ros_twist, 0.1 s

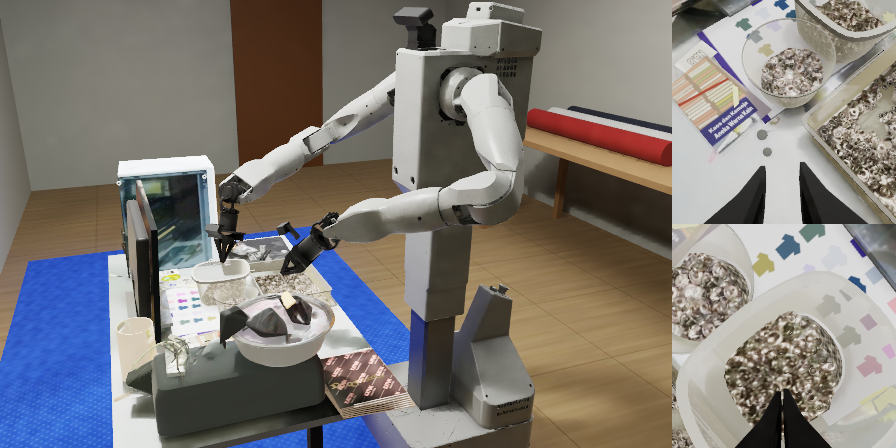R 719 -78 139, 26 31 -92, 79 -62 1, 2. L 581 162 181, 55 -45 -71, -64 -77 -1, 21. Base. Camera 987 1686 893, -32 -88 -34, -94 34 0

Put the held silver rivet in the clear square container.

right_twist: {linear: {x: 0.030, y: -0.008, z: -0.013}, angular: {x: -0.01, y: 0.03, z: -0.07}}
right_gripper: {position: 0.000}
left_twist: {linear: {x: 0.002, y: -0.001, z: 0.003}, angular: {x: 0.00, y: 0.00, z: 0.00}}
left_gripper: {position: 0.022}
cmd_vel: {linear: {x: 0.000, y: 0.000}, angular: {z: 0.00}}
